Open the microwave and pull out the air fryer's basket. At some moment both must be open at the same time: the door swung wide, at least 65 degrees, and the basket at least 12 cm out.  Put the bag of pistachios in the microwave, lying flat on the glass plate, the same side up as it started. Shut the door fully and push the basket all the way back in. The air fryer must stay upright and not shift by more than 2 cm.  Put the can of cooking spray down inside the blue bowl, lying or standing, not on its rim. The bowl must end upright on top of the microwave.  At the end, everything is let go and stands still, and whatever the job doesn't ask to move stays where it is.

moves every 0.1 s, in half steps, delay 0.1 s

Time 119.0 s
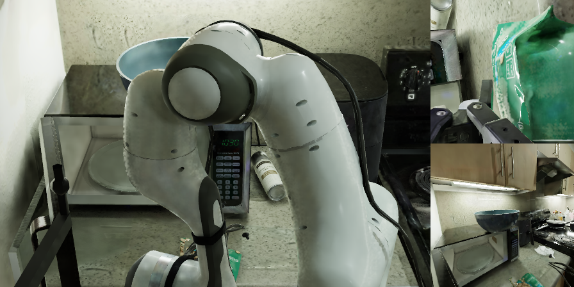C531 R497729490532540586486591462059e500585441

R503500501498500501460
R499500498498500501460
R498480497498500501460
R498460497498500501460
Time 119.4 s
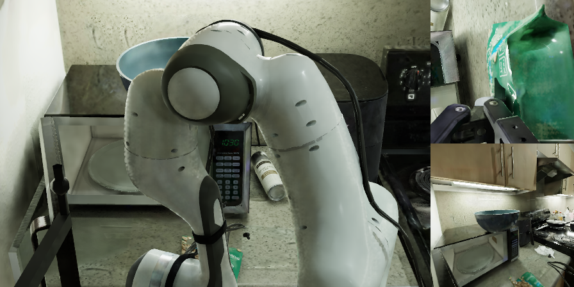C531 R497729490532541586486591462050e500584441

R500440496
R502422496
R506408498
R508402497502500496460
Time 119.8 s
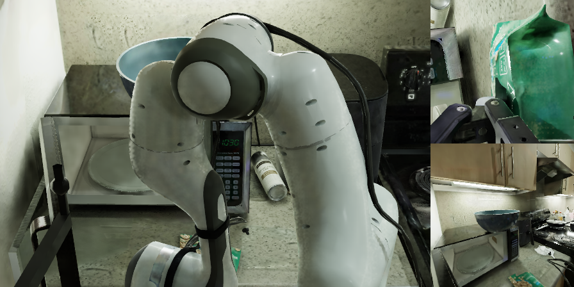C531 R496725490531542585484591461049e504581439

R509420496502500496460
R510440493502500496460
R512458492
R512470492
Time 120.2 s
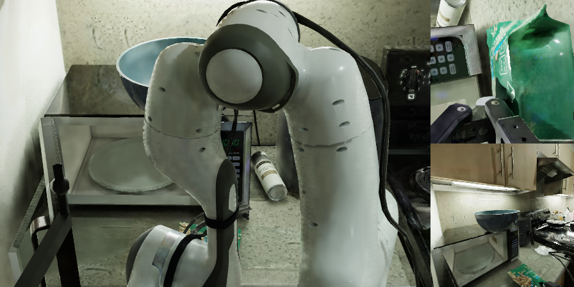C531 R496717491531542585483591461048e512575435

R510476493
R508476495
R505478497
R503480501
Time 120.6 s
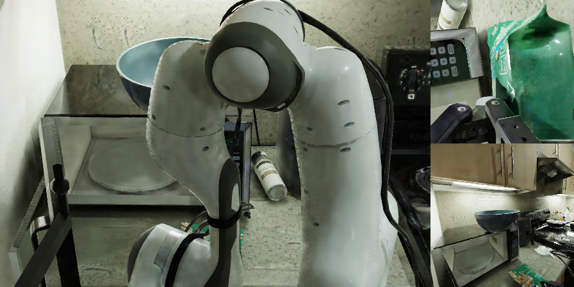C531 R496716489532543585484590460048e514574434

R502484503
R503490505
R502496503
hold
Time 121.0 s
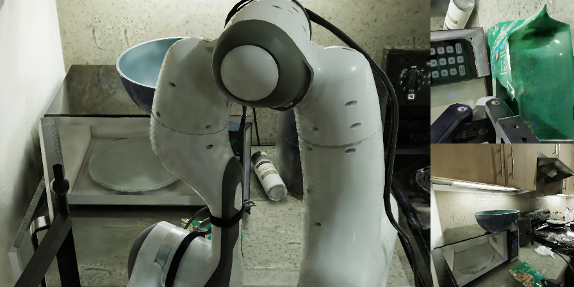C531 R497713490532541585485591462048e515573433

hold
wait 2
R470494520501490497490
R440486539501478494490
R397472566502464489490
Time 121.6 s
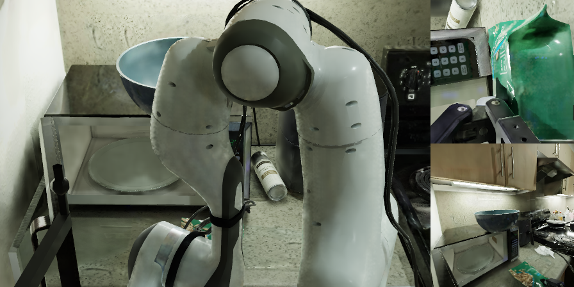C531 R495713491530540587488591461048e516573433

R369464589506454487490
R362460611506452487490
R362460622506454487490
R392474643503466493490
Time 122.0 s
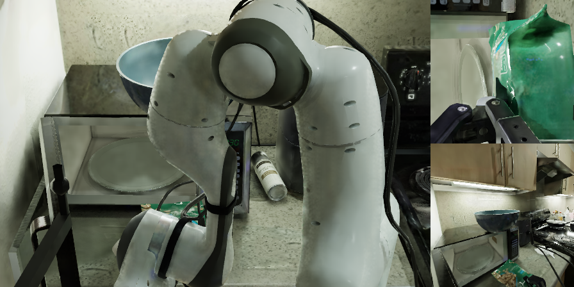C531 R476705505511535593503594465048e516574436

R419490659502478499490
R446508675499490506490
R461526682497496507490
R463548667496498505490
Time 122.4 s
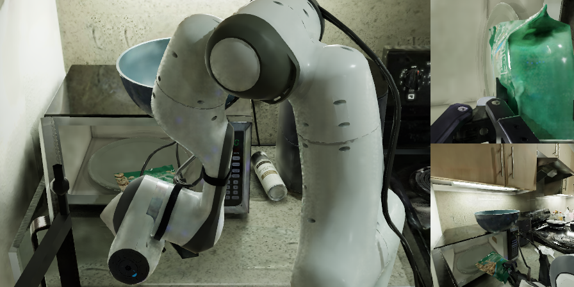C531 R467700525504531595505595468048e517575441

R459566650495498503490
R457578618494496502490
R455584596494496502490
R462582567496494500490
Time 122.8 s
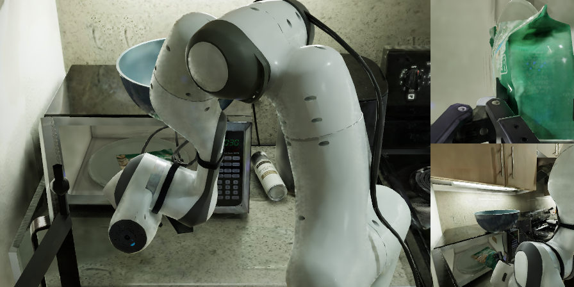C531 R465703546505531595502595469047e512581451

R468576547496494500490
R478562529494494502490e474542541
R483546518495494503490e486528530
R487538513495496503533
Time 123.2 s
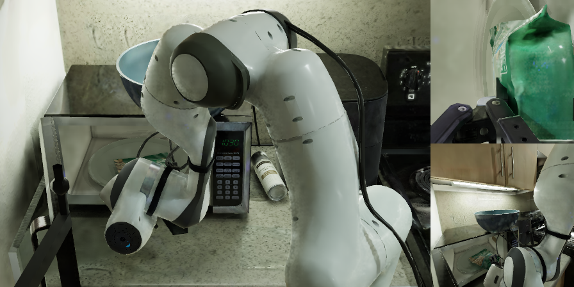C531 R462710553505531595504595468047e507587457

R487534509496496505533
R487534506495496503533
R488538503495494503525
R499538479497494502516
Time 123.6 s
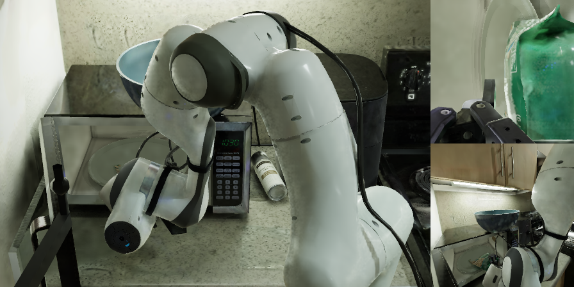C531 R461710553505531595503595468069e507587458

R507538455497496502507
R515532431497496502500
R523524414496496505500
R523516428496498505500
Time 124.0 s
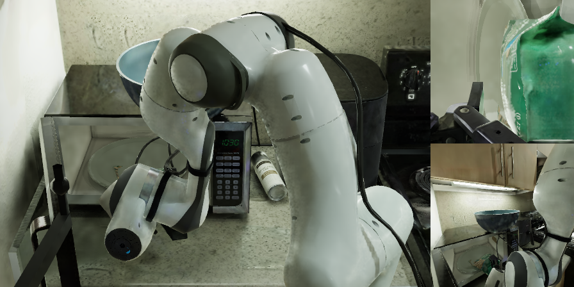C531 R461713547504532595505595468081e507587457

R520510449496498505500
R515510471
R512514482496500505500
R510518486496500505500
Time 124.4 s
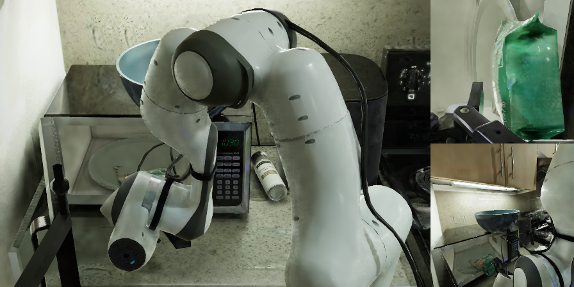C531 R463711543503531595505595468081e507585455

R509520487496500505500
R507518488
R502514492
R498510497
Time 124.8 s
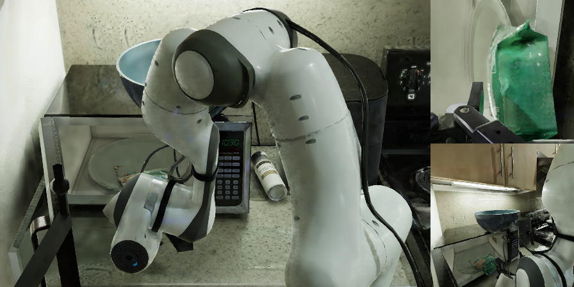C531 R464713541503532595503594467081e508585454

R496508500
R495506503
R496506505
R496506505
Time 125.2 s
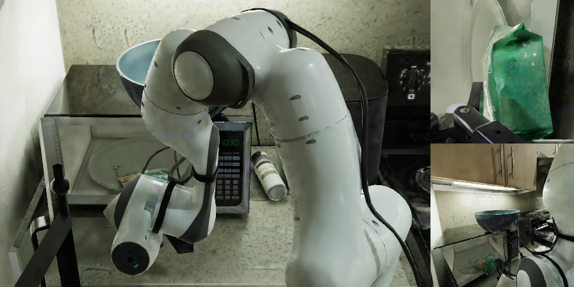C531 R464713541503533594503594467081e507585454

R496504505
R495504503
R497502502
R497502502
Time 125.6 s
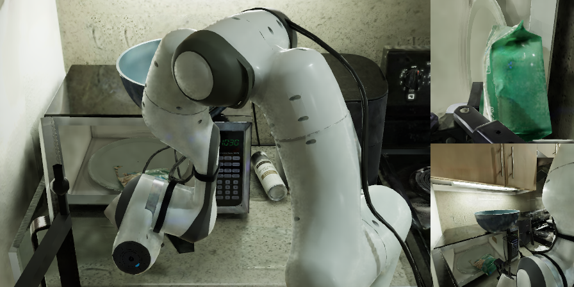C531 R464714541502533594503594467081e507585454

R497502502
R497502502
hold
hold
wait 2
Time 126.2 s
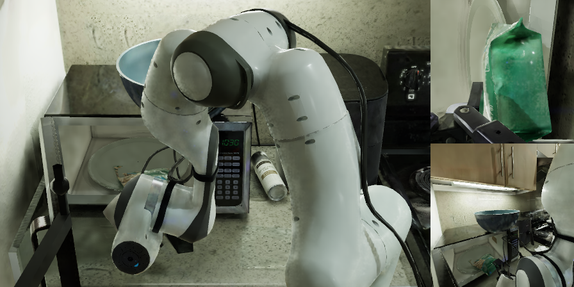C531 R464714541502533594503594467081e507585454

hold
R502500499500500500460
R504500500500500500460
R502500499500500500460
R502500499500500500460
